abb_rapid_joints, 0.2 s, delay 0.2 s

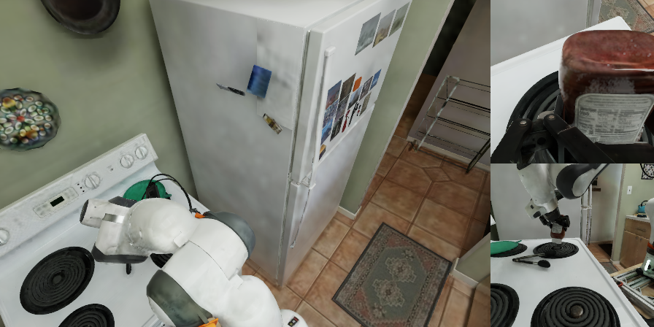R joints 73 13 3 -112 -40 100 -44, 280 451 98, 52 -46 -72, -68 -73 -3, 75. Camera -123 -14 965, 65 30 -70, 40 -91 -2
MoveAbsJ [72.7,13.2,3.0,-112.5,-40.1,99.6,-44.4], vmax, fine, tool0;
g_MoveTo 74.6;

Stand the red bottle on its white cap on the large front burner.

MoveAbsJ [80.0,26.4,2.7,-99.4,-51.3,79.2,-42.1], vmax, fine, tool0;
g_MoveTo 34.9;
